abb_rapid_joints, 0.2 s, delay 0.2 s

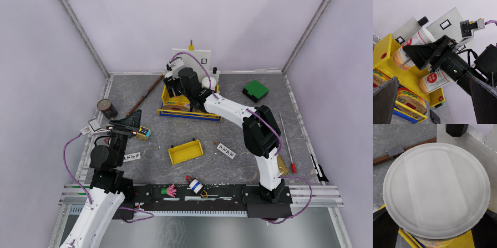R joints 43 121 98 5 7 0, 476 104 207, 78 55 -31, 58 -81 3, 66. L joints -14 17 13 16 -7 -55, 252 237 288, 97 -11 21, -24 -52 82, 72. Camera -108 16 857, 49 3 -87, 1 -100 -3
T_ROB_R: MoveAbsJ [42.8,121.0,98.5,4.8,7.2,0.4], vmax, fine, tool0;
T_ROB_R: g_MoveTo 65.5;
T_ROB_L: MoveAbsJ [-14.2,16.6,13.5,15.9,-7.2,-55.2], vmax, fine, tool0;
T_ROB_L: g_MoveTo 72.1;

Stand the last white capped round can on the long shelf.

T_ROB_R: MoveAbsJ [42.4,120.9,96.7,12.0,4.2,-0.3], vmax, fine, tool0;
T_ROB_R: g_MoveTo 25.2;
T_ROB_L: g_MoveTo 71.9;
